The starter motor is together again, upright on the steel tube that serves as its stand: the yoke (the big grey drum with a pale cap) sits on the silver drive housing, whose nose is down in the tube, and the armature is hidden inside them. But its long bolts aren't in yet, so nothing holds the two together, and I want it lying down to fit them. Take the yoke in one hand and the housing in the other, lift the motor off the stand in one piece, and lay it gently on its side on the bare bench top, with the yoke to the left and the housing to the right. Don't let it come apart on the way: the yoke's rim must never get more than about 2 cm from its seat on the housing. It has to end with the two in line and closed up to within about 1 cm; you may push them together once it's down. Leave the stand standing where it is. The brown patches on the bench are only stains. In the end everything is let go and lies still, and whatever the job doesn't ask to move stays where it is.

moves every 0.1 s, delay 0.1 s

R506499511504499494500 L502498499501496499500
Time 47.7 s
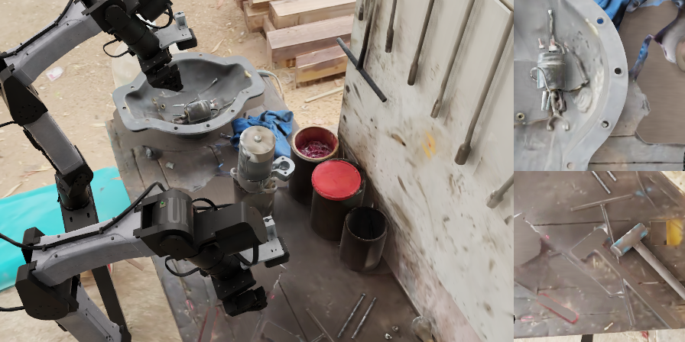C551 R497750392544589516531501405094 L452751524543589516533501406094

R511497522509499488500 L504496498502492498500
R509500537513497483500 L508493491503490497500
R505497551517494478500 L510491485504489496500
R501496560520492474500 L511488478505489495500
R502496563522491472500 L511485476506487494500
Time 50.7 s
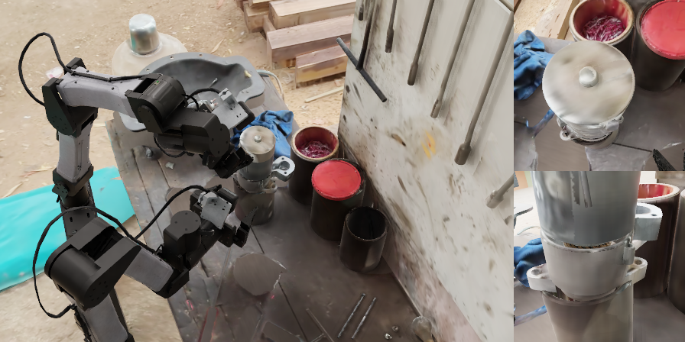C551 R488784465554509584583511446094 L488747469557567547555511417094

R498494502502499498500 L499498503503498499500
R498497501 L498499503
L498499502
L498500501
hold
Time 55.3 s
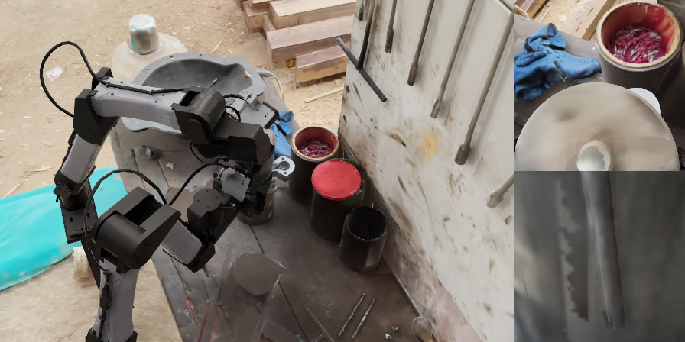C551 R498783484551498586585510449075 L499758480544567559573511433074

R497464500504501489490 L494492506494499497490
R497461500505501488490 L494492507495499497490
R497458500505501488490 L493491507495499497490
R496455500506500487490 L493490507495499497490
R496455500506500487490 L494490507495498497490
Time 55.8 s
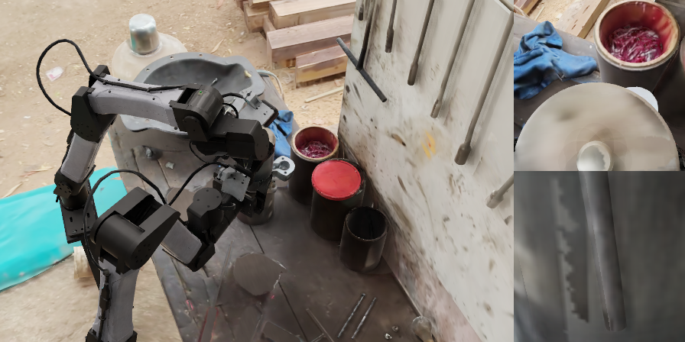C551 R498783484551499586585510449075 L499758481545569557573509432074

R496455500506500487490 L493490507496498497490
R496455500507500487490 L493491506496498497490
R496455499507500487490 L493490506496499497490
R496455499507500487490 L493491506496499498490
R496455499507501487490 L494491506496499498490
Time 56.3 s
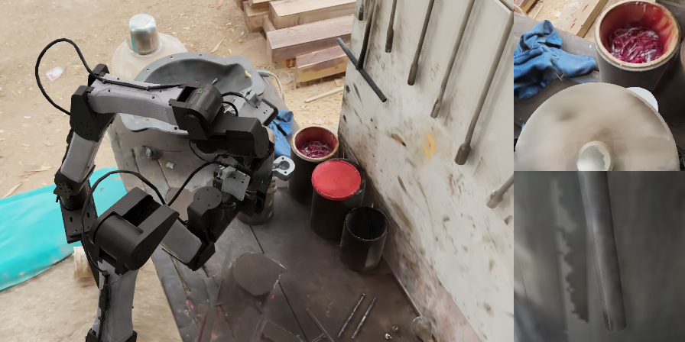C551 R498783484551500586585509449075 L499758481545569556573507432074

R496456499508501487490 L495491504497499498490
R497457499509500487490 L495491503
R497458499510500487490 L496491502
R498458498510500488490 L497492501
R499459498510500489490 L498492500
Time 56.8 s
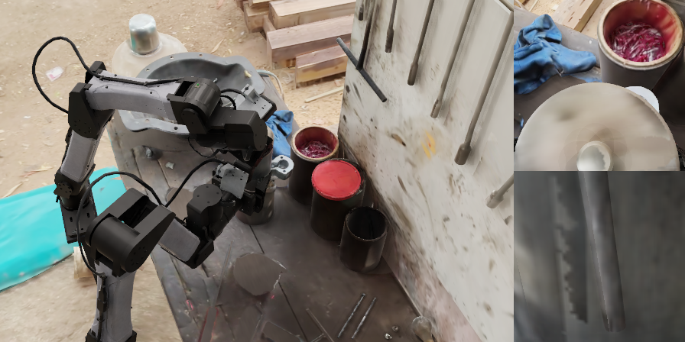C551 R497783485551502586586506449075 L497758483544571555574506433074

R499460498511500490490 L499493500
R500461498512500491490 L500494499
R500462498513500492490 L501494499
R500463498513500493490 L502494499501500497490
R500463498513500493490 L502495499501500497490
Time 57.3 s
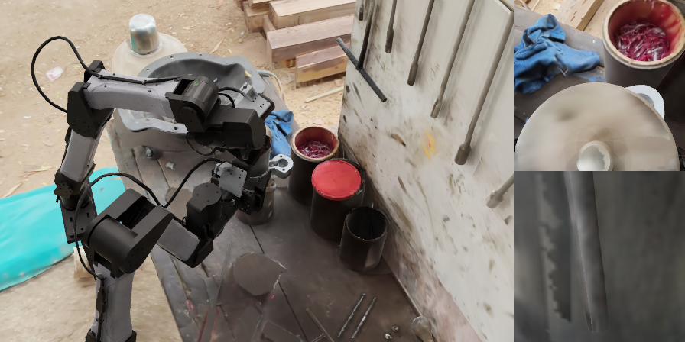C551 R497783484551503586586503449075 L497757483544571555574506433074

R500463498513500493490 L502495499501499497490
R500464498513500493490 L502495500501499497490
R500464498513500493490 L502495501
R500464498513500493490 L502495501
R500464498513500493490 L502495501
R500464498513500492490 L502495501
R500464498513500492490 L502495501
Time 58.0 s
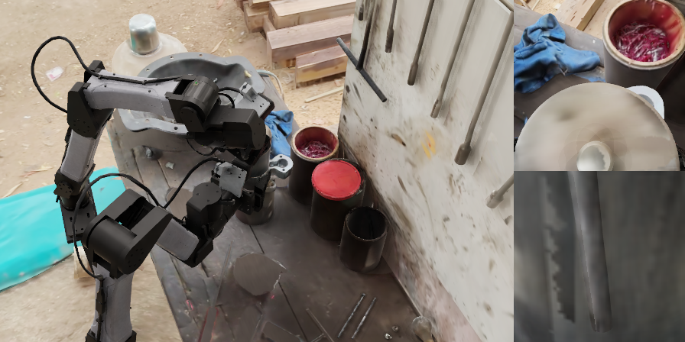C551 R497783484551503586586503449075 L497757483544571555574506433074

R500464498513500492490 L502495501
R498454499514500490490 L499483502501500496490
R496444498514501488490 L497471502500500494490
R493428498515501484490 L492458502499501491490
R490417499515501481490 L489448504499501489490
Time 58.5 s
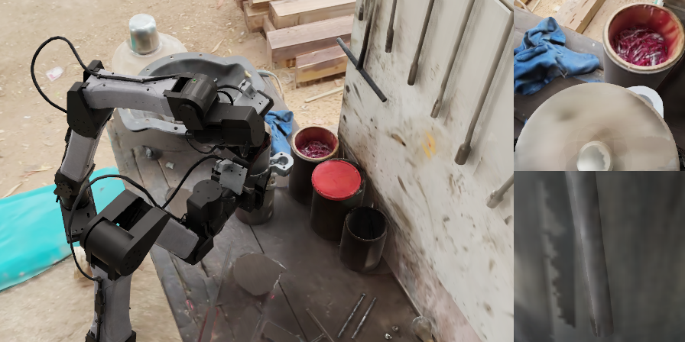C551 R497778485551502586586502449075 L496753483547570554574502433074

R486408499514501478490 L483442506498501487490
R487422500513501480490 L485456506499500491490
R484415499513501478490 L483452507497500489490
R483420495507501477490 L483458505492499487490
R483421490501501476490 L483461504486499485490
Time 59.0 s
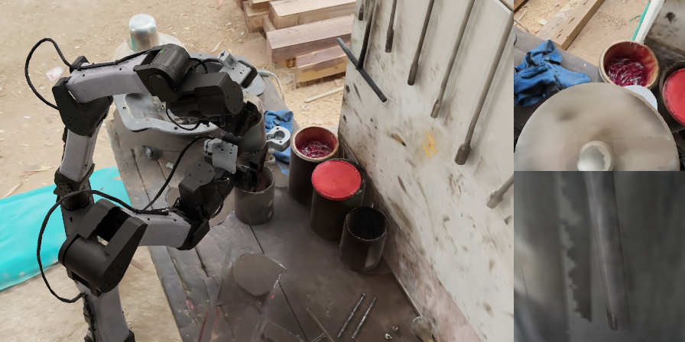C551 R494760485550495586586490450075 L491735484556565552574491433074

R484433485495500477490 L485472499479499485490
R485443483492499479490 L489483492474500486490
R488460482490499482490 L495499486470501489490
R491476482487498486490 L502514481468502491490
R493488483485498489490 L510524475466503493490
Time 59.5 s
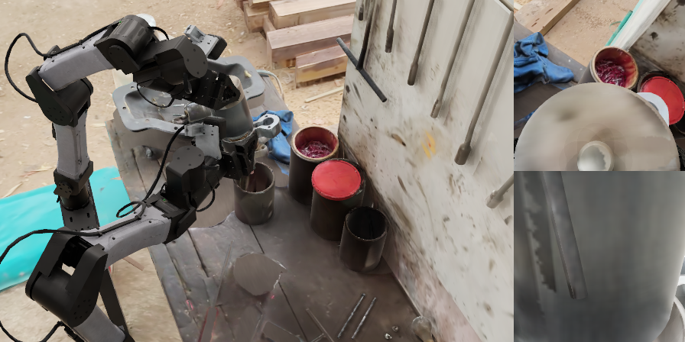C551 R488751478549508587584468456075 L480728485563567539573467440074

R497493482483498490490 L516527470465505492490
R500495481484498490490 L519527466464506491490
R500495481484497490490 L520525462463507490490
R499496483485497491490 L519523460462508489490
R499498485485496492490 L520521457462509488490
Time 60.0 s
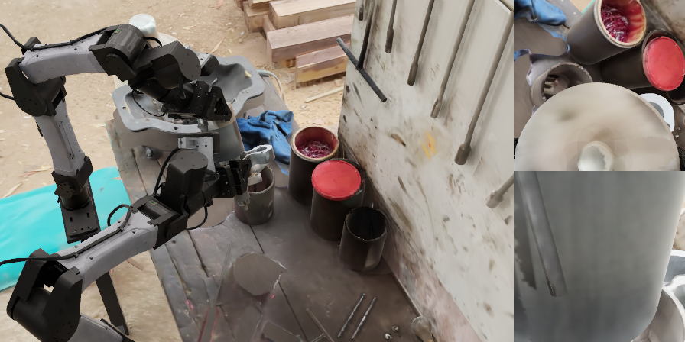C551 R485764465546543578585454474075 L477745480562577515574449456074

R500501486485497493490 L520521454461509488490
R502504485485498494490 L522521450461510488490
R503507486485498494490 L524519447461511487490
R504510486485498495490 L524518445461513487490
R506500496492498494490 L524504451467512487490
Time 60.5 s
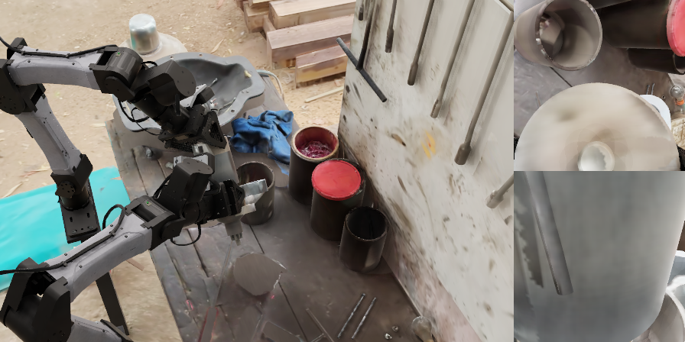C551 R483775453544564562586451490075 L475761473563578494574438472074

R505502497492498495490 L523501451467513486490
R505505497491498496490 L521500450466513485490
R505503500494498496490 L520496452468513485490
R503510498492498498490 L518498451468514486490
R503516497490499499490 L518499450467515486490
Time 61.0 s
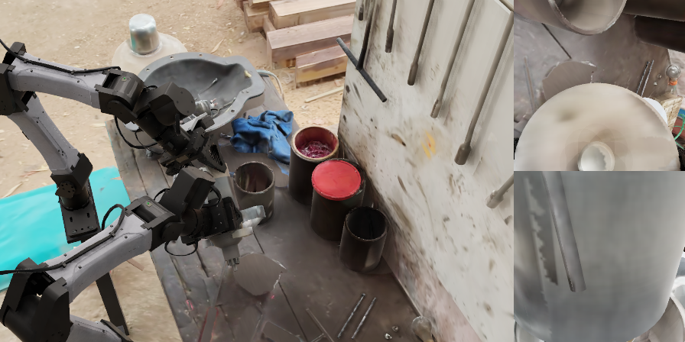C551 R482783443545577545586449501075 L475774466564573477573432487074

R503516500492498499490 L517496453469515486490
R500524499490498501490 L515499453469515487490
R499532498489498502490 L513503454469515487490
R498535500489498504490 L512502457470514488490
R495544498488498505490 L509507457471515490490
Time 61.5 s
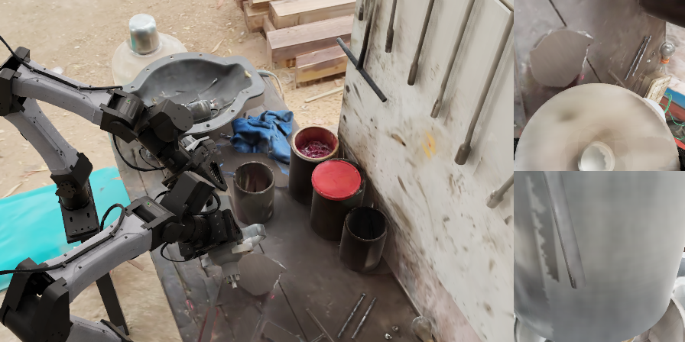C551 R482787435548582531585448509075 L475782460567564463569427499074

R493552496486498507490 L507511458471515491490
R492555496485498507490 L506511458473516491490
R491561493483499507490 L506515458473516491490
R490564491483499507490 L505516459474516490490
R491557493485498506490 L505506463477516489490
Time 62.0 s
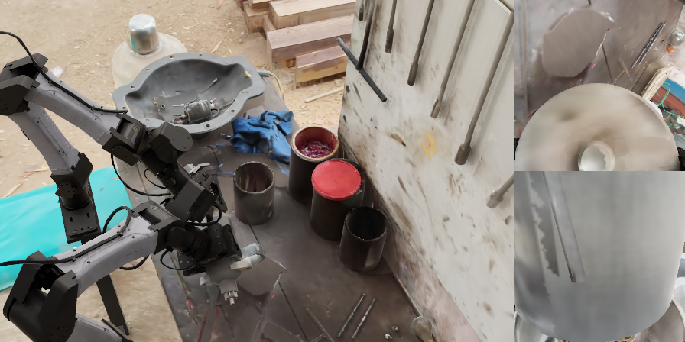C551 R481799429545588516586452516075 L475799454566557450570430513074

R491556495488498506490 L505503467480515489490
R491554496489498505490 L505500470481514487490
R490555497490498505490 L505500472483514488490
R487556496490498506490 L502502474485513490490
R482551493489497509490 L496503479489512494490
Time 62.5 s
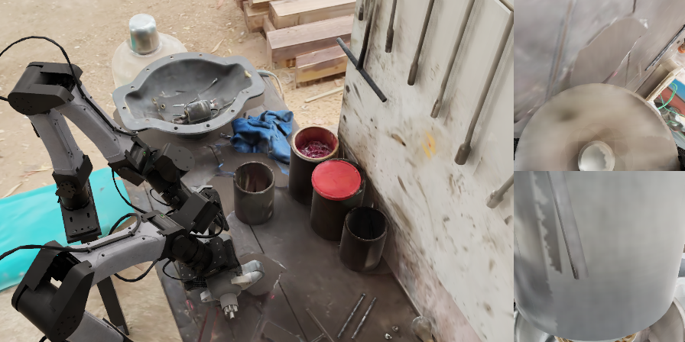C551 R481808428545589510586453519075 L475810452566554447570431518074

R480546490489497510490 L494503483491511497490
R478543487488497511490 L492504485492510499490
R478541486488497510490 L493502485493510499490
R477542484487497511490 L490507486494509501490
R475542482487497512490 L489510487494509502490
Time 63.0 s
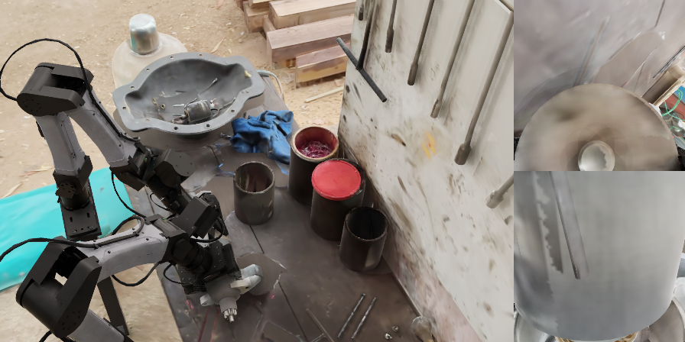C551 R481811428545589510587454520075 L475813452565555447572433519074

R475542480486497513490 L488512489495509503490
R474542479485497513490 L487514490495508504490
R475542479485498513490 L487514490495508504490
R474542477484498513490 L486516490496508505490
R474542476484498513490 L485517490496508506490
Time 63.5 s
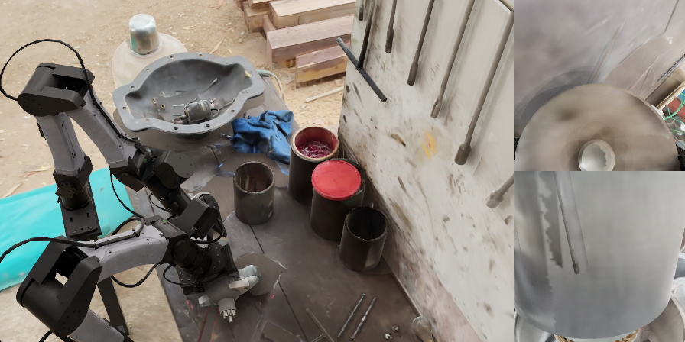C551 R480812428543590511587456521075 L474814453564556448573434519074

R474542475484498513490 L485518491497508506490
R474542474484498513490 L485518491497508506490
R474541474484498513490 L485518491497508506490
R474541474484498512490 L485517491497508505490
R474540475484498512490 L486516491497508505490
R475540474484498512490 L486516491496508505490
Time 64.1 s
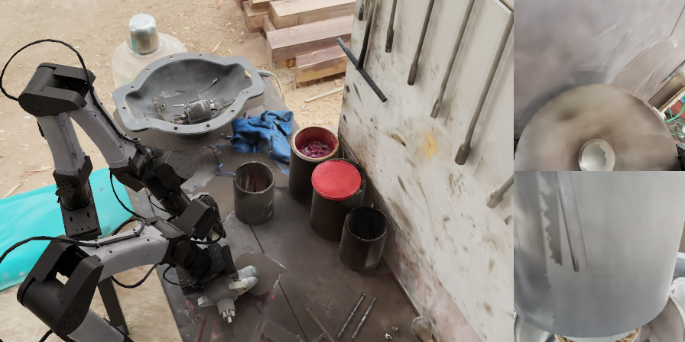C551 R479813428542590512588457521075 L473815453564557448574435519074

R475539474483499512490 L486516491496508505490
R476538475484499512490 L486515490496507505490
R477535476485499512490 L486514491496507506490
R478530476486499511490 L485514491496506507490
R480524477488499510490 L486515492496506508490
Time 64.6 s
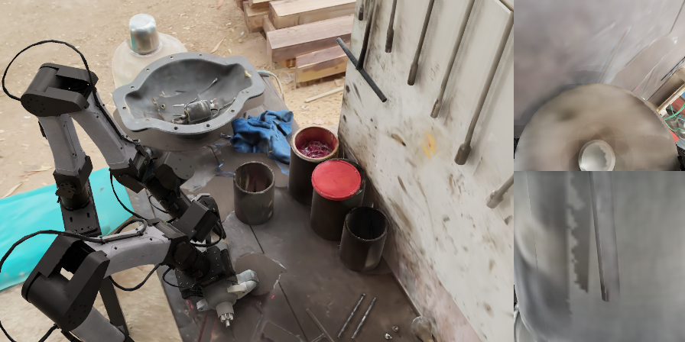C551 R479816428542590508587457524075 L473815452564555447572433517074

R480524477488500511490 L485514492496506508490
R480523477489500511490 L485515492496506508490
R480523477489500511490 L485515491496506508490
R480523477489500512490 L485515492496506508490
R480523477489500512490 L485515492496506508490
R480522478489500512490 L485514492496506508490
R480522478489500511490 L485515491496506508490
R480522478489500511490 L485515492496506508490
R480522478489500512490 L485514492496506508490
R486516476490502508490 L483513491495507508490
R492510474490505504490 L480512491495508508490
R491509474490504504514 L480512491495508508521
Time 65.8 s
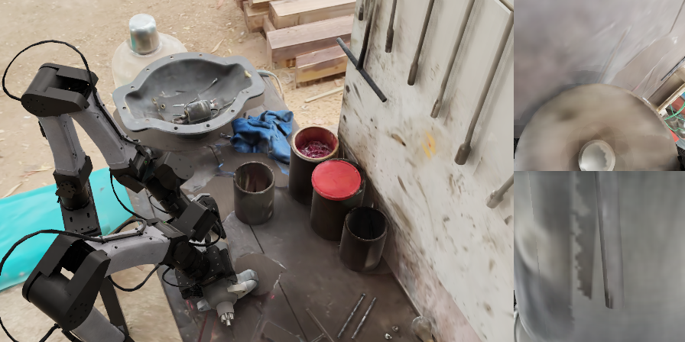C551 R479816428543590508587457524075 L473815452564555447572433517074

R490508474490504505511 L479511493495507508521
R488504475490504505510 L476508496495507508519
R486499475490504505500 L470509498495507510500
R482487475490504505508 L464502504495507510500
R479474475490505504508 L461494507495508510500
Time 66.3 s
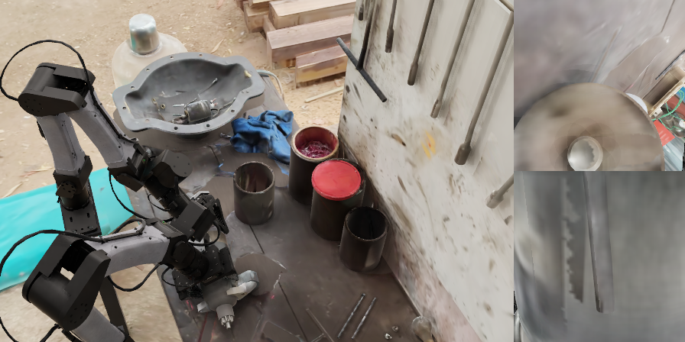C551 R477816428542590507587458526089 L472814455566554448571432519093

R479459483492505502505 L462482508495508508500
R479452488493505501500 L463478506496509508500
R480453490492506501500 L465478503497509509500
R481457489491506501500 L469476501498509510500
R487474480489507501500 L476485495497509510500
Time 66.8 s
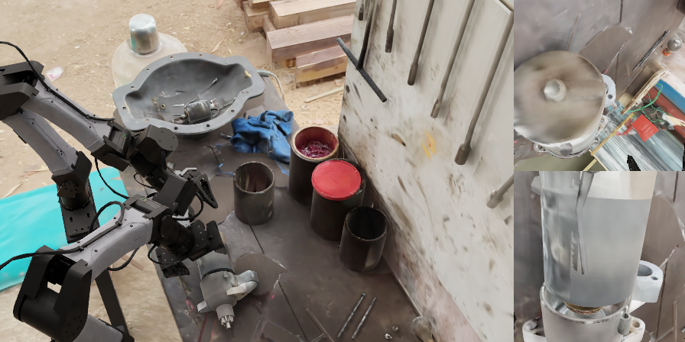C551 R469796437542589516585455526093 L467797463570551451567428520093

R492489471488508501500 L478497491496509510500
R497501465486509502500 L478511488496510512500
R499502467487508501500 L480512488495510510500
R500501470488507500500 L483507488495509508500
R501500473489506500500 L485504488494509506500
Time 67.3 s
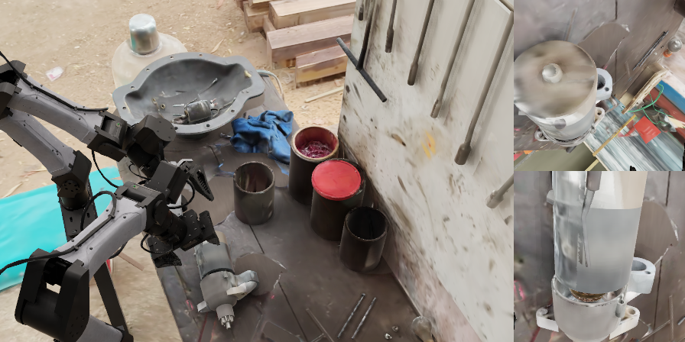C551 R468795436542590512586456525093 L465797463567555451570432519093

R500500475490505500500 L487503488495508505500
R500500479492504501500 L490500489495507504500
R498500484493502501500 L493499491496506502500
R498500488495501501500 L496497493497504501500
R498501492497501501500 L499497496498503500500
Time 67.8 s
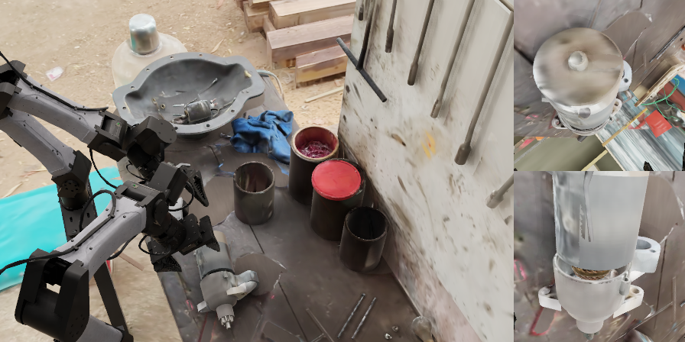C551 R468795431543590504587458525093 L462799461561557445575436517093

R499501496 L500498498
hold
hold
hold
hold
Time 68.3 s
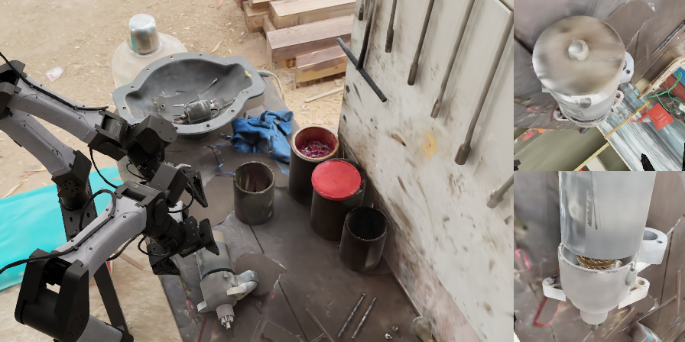C551 R468795430542591502587459526093 L462798460560556443575436517093

hold
hold
hold
hold
hold
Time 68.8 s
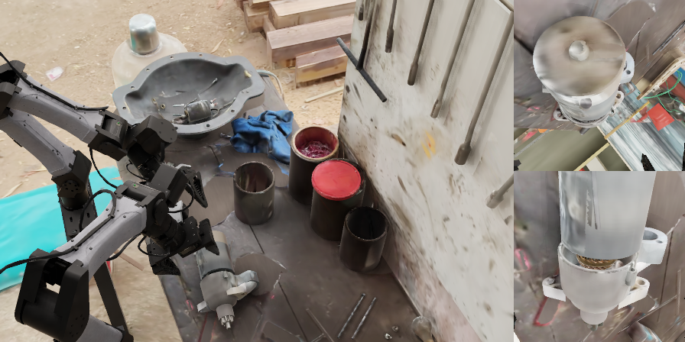C551 R468795430542591502587459525093 L462798460560556443575436517093

hold
hold
hold
hold
hold
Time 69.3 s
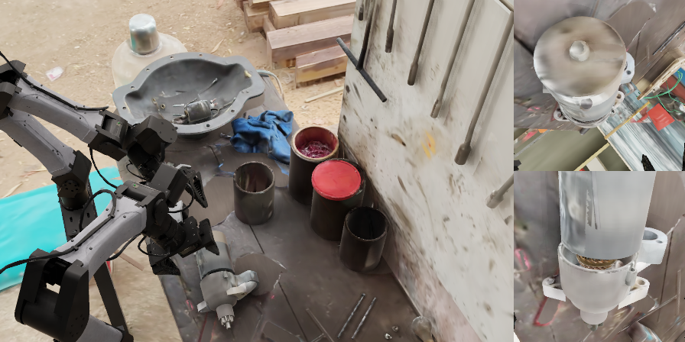C551 R468795430542591502587459525093 L462798460560556443575436517093

done
